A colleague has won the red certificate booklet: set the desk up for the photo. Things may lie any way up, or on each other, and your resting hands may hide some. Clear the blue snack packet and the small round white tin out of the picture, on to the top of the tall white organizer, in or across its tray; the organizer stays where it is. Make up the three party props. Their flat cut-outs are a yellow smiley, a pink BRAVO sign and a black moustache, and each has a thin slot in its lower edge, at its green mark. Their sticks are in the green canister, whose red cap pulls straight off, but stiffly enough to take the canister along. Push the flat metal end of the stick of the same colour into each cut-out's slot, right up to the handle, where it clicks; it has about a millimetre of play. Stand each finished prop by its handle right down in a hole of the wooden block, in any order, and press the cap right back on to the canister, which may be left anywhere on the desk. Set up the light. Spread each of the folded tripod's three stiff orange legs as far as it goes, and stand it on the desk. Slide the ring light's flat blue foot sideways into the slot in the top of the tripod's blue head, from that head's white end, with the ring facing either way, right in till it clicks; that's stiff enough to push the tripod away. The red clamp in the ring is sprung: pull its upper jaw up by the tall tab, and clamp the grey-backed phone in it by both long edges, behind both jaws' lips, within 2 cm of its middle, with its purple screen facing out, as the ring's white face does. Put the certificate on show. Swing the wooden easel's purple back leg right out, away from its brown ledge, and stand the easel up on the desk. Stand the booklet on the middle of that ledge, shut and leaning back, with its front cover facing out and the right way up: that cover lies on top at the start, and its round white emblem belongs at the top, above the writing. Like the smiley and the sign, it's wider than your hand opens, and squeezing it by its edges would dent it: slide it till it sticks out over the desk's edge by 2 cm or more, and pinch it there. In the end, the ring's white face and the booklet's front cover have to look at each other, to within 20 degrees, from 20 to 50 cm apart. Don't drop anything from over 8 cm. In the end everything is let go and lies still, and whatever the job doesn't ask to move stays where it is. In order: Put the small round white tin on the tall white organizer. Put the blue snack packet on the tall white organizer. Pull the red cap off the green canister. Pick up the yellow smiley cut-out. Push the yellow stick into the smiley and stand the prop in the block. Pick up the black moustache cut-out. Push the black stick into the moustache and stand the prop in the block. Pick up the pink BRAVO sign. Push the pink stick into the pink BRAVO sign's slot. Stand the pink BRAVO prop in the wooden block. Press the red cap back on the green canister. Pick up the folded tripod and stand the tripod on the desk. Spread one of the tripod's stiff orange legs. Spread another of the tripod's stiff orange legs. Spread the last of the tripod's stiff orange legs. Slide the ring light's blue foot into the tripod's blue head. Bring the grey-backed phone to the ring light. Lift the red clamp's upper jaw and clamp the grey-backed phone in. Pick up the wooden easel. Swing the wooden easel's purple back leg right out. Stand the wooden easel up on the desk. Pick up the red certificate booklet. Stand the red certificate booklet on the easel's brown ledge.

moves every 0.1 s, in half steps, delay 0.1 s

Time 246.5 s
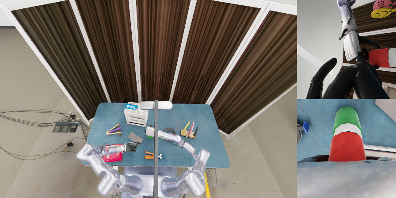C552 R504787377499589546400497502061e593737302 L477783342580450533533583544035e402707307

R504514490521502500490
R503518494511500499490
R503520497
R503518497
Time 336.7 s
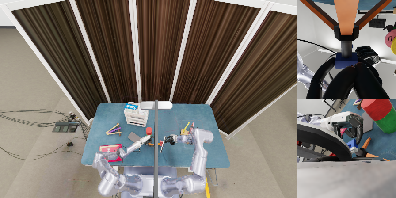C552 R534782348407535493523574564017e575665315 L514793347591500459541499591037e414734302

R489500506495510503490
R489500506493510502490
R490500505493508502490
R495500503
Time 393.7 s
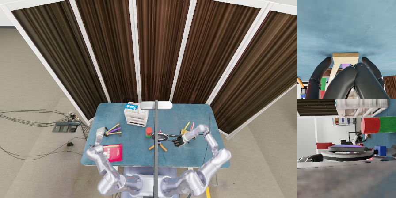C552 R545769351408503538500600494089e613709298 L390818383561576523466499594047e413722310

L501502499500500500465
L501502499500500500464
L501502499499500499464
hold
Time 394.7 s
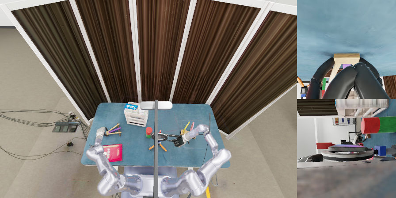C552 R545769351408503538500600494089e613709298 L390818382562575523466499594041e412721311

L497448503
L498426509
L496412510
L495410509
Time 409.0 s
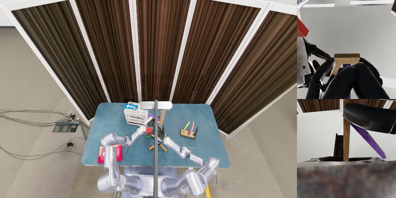C552 R520716362519438576405507529007e607735289 L523734372578445470527485595041e435708326

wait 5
L499500501500500500536
L499500501500500500536
L499502501500500500525
L501504499501500501506
L501504499
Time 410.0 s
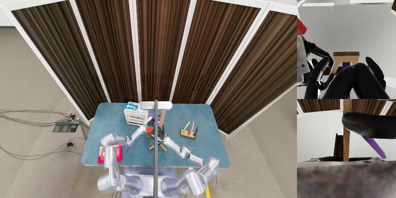C552 R520716362519438576405507529007e606735289 L522734372577444470526485595066e435708326

L503504497
L503506497
L485518505
L468530512
L460540515
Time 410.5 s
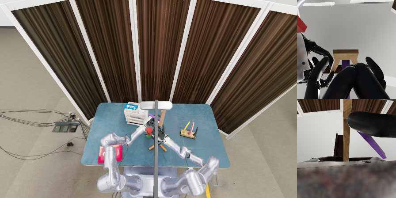C552 R520716362519438576405507529007e607735289 L520735373577443470526484595066e434709326

L460540512
R503498508506502484497 L478528504
R507498517511504470497 L496516499
R511496521514504464497 L505508494
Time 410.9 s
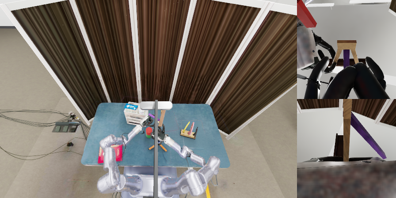C552 R521716363515435574406513531007e608732289 L514740376577444470526484595066e432713324

R508496518514504464497 L503506497
R510496519514504464497 L503506497
R511498521514504464497 L501506496
R514502523514504464497 L501506496
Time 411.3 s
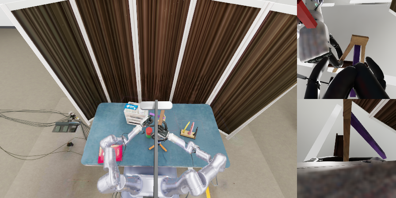C552 R523716367499426568413534536007e613720291 L514740376577444470526484595066e433713324

R515504525514502464497 L503506497
R517508526514502464497 L503506497
R518510525514500464497 L503506497
R520514526512500463497 L503506497
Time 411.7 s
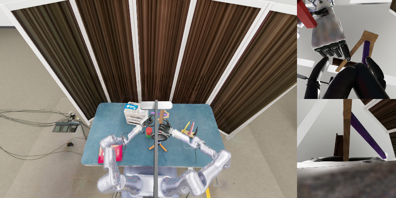C552 R527717372480423560425552541007e616708294 L514740376577444470526484595066e433713324

R518512527514500464497 L503506497
R520516529514498464497 L503506497
R521520530514498464497 L501504496
R520524529514498464497
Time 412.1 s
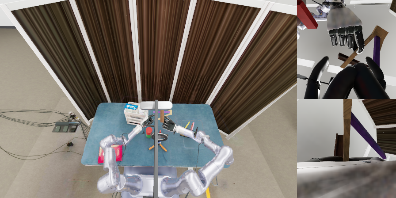C552 R531721378460426553440566546007e614696297 L514740376577444470526484595066e433713324

R520526529512496463497
R521526527512496465497
R517522523511496472497e488486513
R511520518507498477497
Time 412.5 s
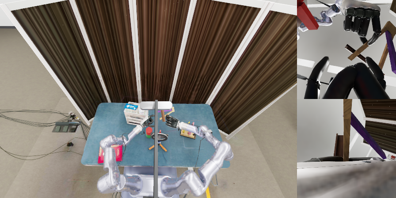C552 R536726384441434546457574551007e611690300 L514740375577444469526484595066e433713324

R509516514506498481497
R508512512505498486497
R506512511504498490497
R503508508504498493497
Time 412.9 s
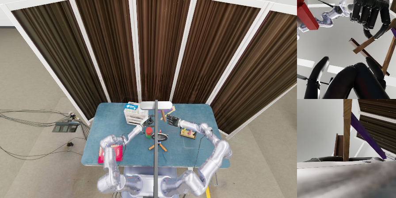C552 R537730387433440543466577554007e609688302 L514740375577445469526484595066e432713324

R505510507502498491497
R505508507504498490497
R506508508505498491497
R505504507503500494497
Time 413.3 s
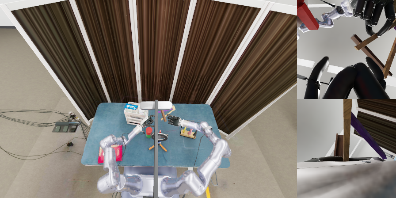C552 R538732388428443541470578555007e608687304 L514740375577445469526484595066e432713324

hold
hold
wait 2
R508520512506498484497
R517538526511496470497
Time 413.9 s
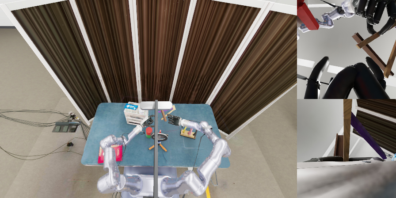C552 R539733389426446540473578556007e607687304 L514740375577445469526484595066e432713324

R522548533512494465497
R517550529512494465497
R513554525512494465497
R513554528514494464497
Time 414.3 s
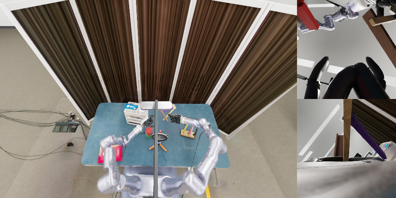C552 R543743395413462533490577562007e603687309 L514740375577445469526484595066e432713324

R514556529514494464497
R511558529514492467497
R508562526514492467497
R507566525512494465497
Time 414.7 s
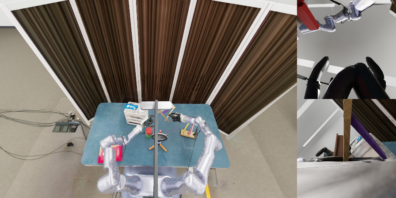C552 R546755401405483525506571570007e598689314 L514740375577445469526484595066e432713324

R507566525514494464497
R506566524515494465497
R503568521514494467497
R503568521514494467497
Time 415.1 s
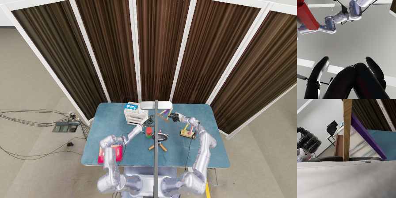C552 R547769406402505520519561577007e592692318 L514740375577445469526484595066e432713324

R501540514509496478497
R499542513509496478497
R500558518513494471497
R495546509507494480497
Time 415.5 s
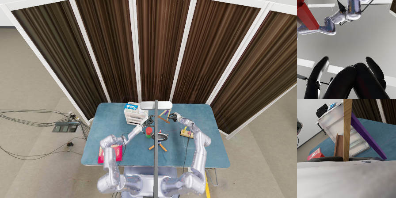C552 R548779409404522518527550582007e585695321 L514740375577445469526484595067e432713324

R495544509507496480497
R500556518513496471497
R492546509509494478497
R495540509508496485497
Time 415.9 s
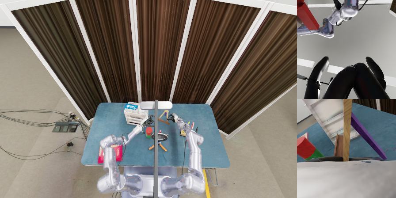C552 R546790411409537516532540586007e576701325 L514740375577445469526484595067e432713324

R501542514509498484497
R495546506506496484497
R495536503502498491497
R499528501
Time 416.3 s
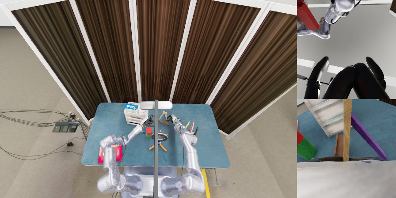C552 R546799413413546516534532588007e569707326 L514740375577445469526484595067e432713324

R500524500
R501522499
R501516499
R501512499
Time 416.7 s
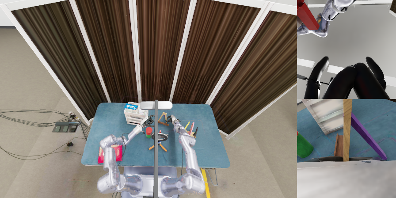C552 R546803413413546517534532588007e568712325 L514740375577445469526484595067e432713324

R500510497
R500510494
R498512493
R498512493
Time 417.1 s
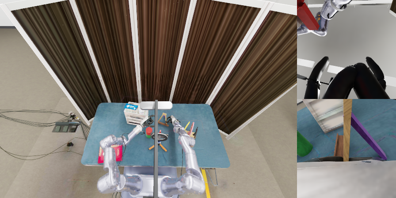C552 R546805412413546517534532588008e568714324 L514740375577445469526484595067e432713324

R500508494501500499535
R501504499501500499535
R499502499500500500519
R500500500500500500505
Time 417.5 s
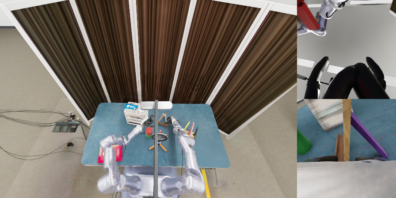C552 R546806411413547517534531589031e568714324 L514740375577445469526484595067e432713324

hold
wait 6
R518490498 L476516497490488508500
R538480494 L450532493482478517500
R533482500 L459520498486484509500
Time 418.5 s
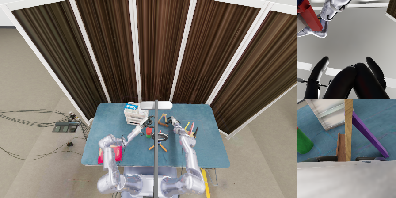C552 R547805410413547516534532589032e570713324 L511743374581447475522489597067e430711324

R531482498 L456518498488484511500
R538480491 L447530493484478515500
R534484498 L459522498486482509500
R513494501 L459520498486482509500
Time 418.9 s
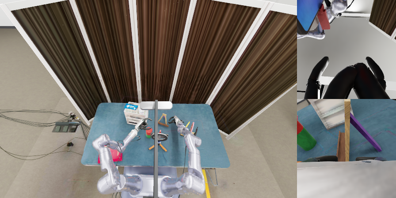C552 R555801410413547517534532589032e577709324 L502748373588453491510500600067e423706322

L447528493484478515500
L459520495488484511500
L460520496488484511500
L447530493484478515500
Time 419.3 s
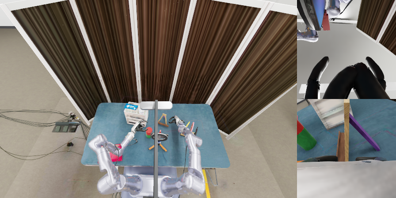C552 R555801410413547517534532589032e578708324 L494753372592461506497509600067e419702321

L460522496486482509500
L460522496488482511500
L450530493484478515500
L461520495488484511500
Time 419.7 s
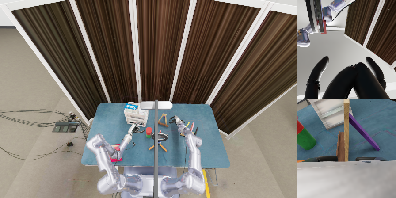C552 R555801410413547517534532589032e578708324 L485759370593472523482518597067e416700320

L461520495488484511500e488494492
L449530491484478515500e488494492
L461520495489482509500
L463520496489482509500
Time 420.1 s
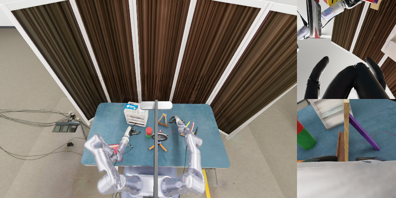C552 R555801410413547517534532589032e578708324 L476764369592484537468525591067e415698319

L451530491484478515500
L467522492488486511500
L466518496489484509500
L452528494484478515500
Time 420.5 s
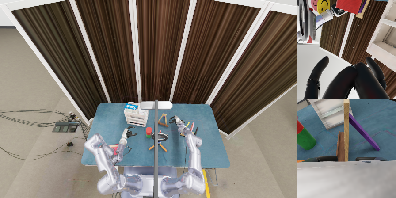C552 R555801410413547517534532589032e578708324 L468769367587496549454529584067e415697319

L467520495488484511500
L469518496491484510505
L453528493485478516505
L468524493488486511500
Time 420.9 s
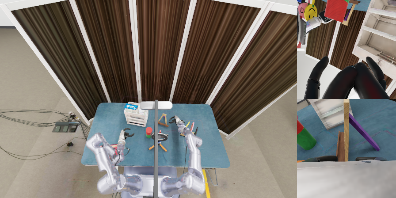C552 R555801410413547517534532589032e578708324 L458774366579510561440531573068e417696320

L471522493489486509500
L454530491484478515500
L467522495488484511500
L470522497489484509500e504506501
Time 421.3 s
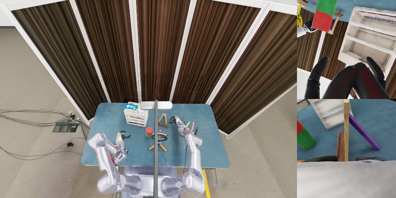C552 R555801410413547517534532589032e578708324 L450780364569523569428532562068e419696321

L454532494484478515500e507508504
L466522493489484509500
L467522495489484509500
L453532493484478515500
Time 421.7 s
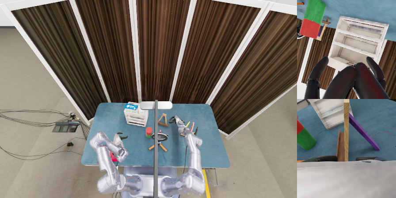C552 R555801410413547517534532589032e578708324 L442785363558535574419530550068e421697322

L470524495488484511500
L471524496489484509500
L456532492484478515500
L470524495491484510500
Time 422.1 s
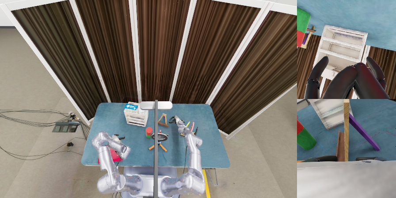C552 R555801410413547517534532589032e578708324 L432790361543548576410526535068e423698323

L471524496489484509500
L454534491484478515500
L469522496491484510500
L471524493489484509500
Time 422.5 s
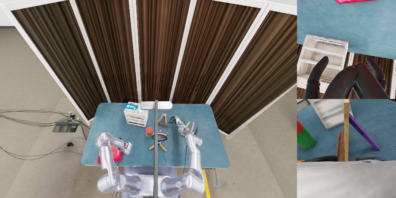C552 R555801410413547517534532589032e578708324 L424796360528558576404520520068e426701324

L454534491484478515500
L470524495489484509500
L476524494490486508500
L467526495488484511500
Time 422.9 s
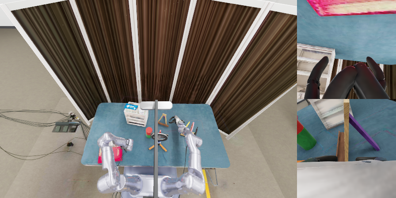C552 R555801410413547517534532589032e578708324 L416800359514567573401512508068e429705325

L468526493491484510500
L483516495495490506500
L488514495493492505505
L484514497495490506505
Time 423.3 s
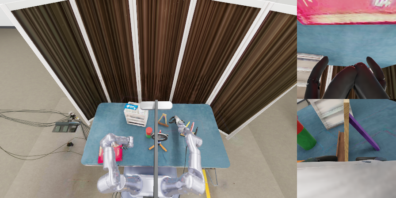C552 R555801410413547517534532589032e578708324 L410804358503572569400506498069e432710325

L484514497496492504500e507526495
L490512496495494503500
L490510496496494504500
L493510496497494503500
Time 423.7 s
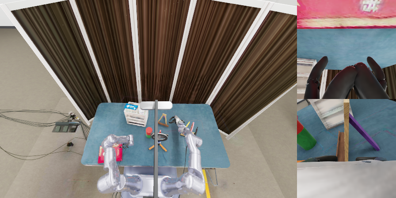C552 R555801410413547517534532589032e578708324 L407806357497574567400502493070e434713324

L493510496497494503500
L491510498497494503500
L496508496496496502500
L500506497
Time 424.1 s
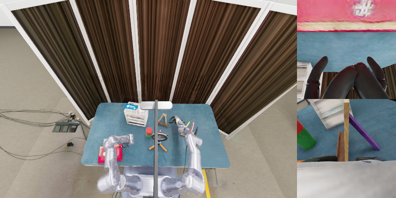C552 R555801410413547517534532589032e578708324 L404808357493576565401500489070e435716324

hold
L504502501
L504502501
L503502500
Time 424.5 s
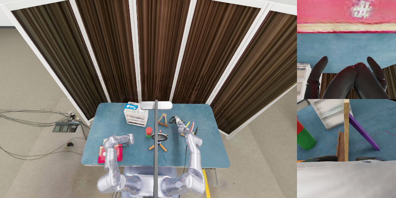C552 R555801410413547517534532589032e578708324 L404808357492576564401499488071e436717324

L504502498
L503502500
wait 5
L503526500
L501550499
L503550494
L501540493
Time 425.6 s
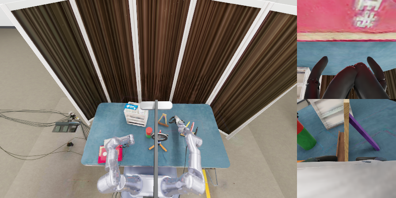C552 R555801410413547517534532589032e578708324 L405814357492576564401500488071e438721323

L501522487
L504510477
L504502469
L501498469
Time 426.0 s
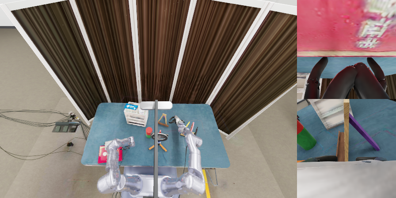C552 R555801410413547517534532589032e578708324 L406818354493576564401500488071e439724321

L500498465
L502500459
L503502457
L502502462
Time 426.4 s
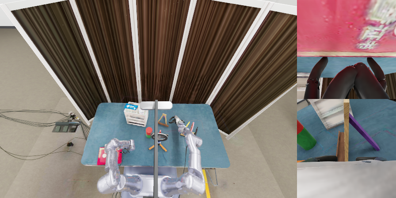C552 R555801410413547517534532589032e578708324 L406817347492575565401500488071e437724321

L504504466
L503506476
L503506479
L503506476
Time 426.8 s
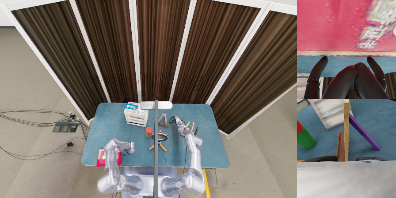C552 R555801410413547517534532589032e578708324 L407817344492575566401499489071e435723321

L504506474
L504506474e488510492
L504508474e490510491
L504508474
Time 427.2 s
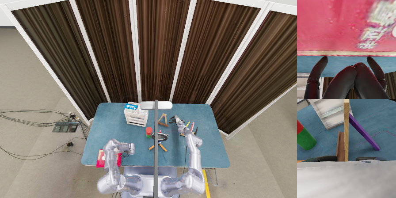C552 R555801410413547517534532589032e578708324 L407817341492575566401499489071e434724320

L506508478
L505508483
L505508486
L505508486
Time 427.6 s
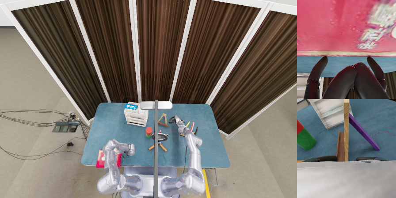C552 R555801410413547517534532589032e578708324 L407817340492575566401499489071e433724320

L505508486
L504508487
L505508488
L505508488
L504508487
L504508487
L505508488
L505508488
L505508488
L503482494
L501456501
L500458518501502501500
L499474526503506503500
L502490518500508500500
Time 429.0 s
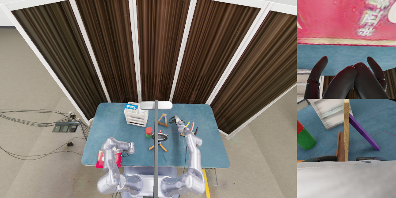C552 R555801410413547517534532589032e578708324 L407811340492576564401499489071e432719322

L501490517500506500500
L499490516500506500500
L501490514
L499490516503504500500
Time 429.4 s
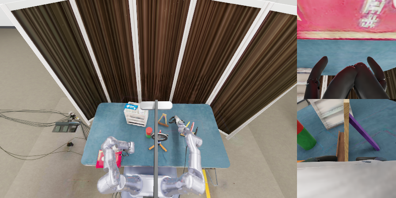C552 R555801410413547517534532589032e578708324 L408810343495577564400499494071e432718322

L501492514503504500500
L500496508
L499498504
hold
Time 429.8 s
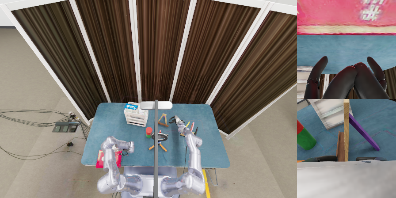C552 R555801410413547517534532589033e578708324 L408809345497576565400499495071e432717322

hold
L499526501
L500548500
L504542493
L502530491
L500526492
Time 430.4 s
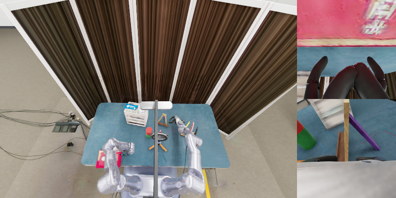C552 R555801410413547517534532589033e578708324 L408815345497576565400499496071e434722321

L500518479
L501508472
L500502476
L499500480
